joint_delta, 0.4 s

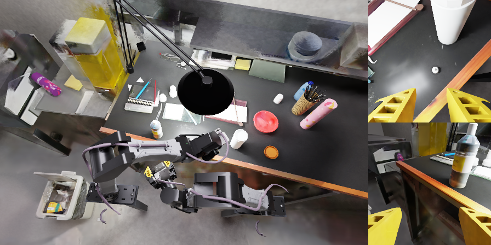R joints 91 131 47 71 56 7, 126 134 53, 81 57 -13, 58 -81 6, 66. L joints -67 106 66 -11 -13 -5, 220 -105 89, 45 -47 -75, -81 -57 -13, 35. Camera -99 -1 908, 46 3 -89, 7 -100 0

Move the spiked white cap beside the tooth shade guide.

R518469500476518531501 L480585474615436323501
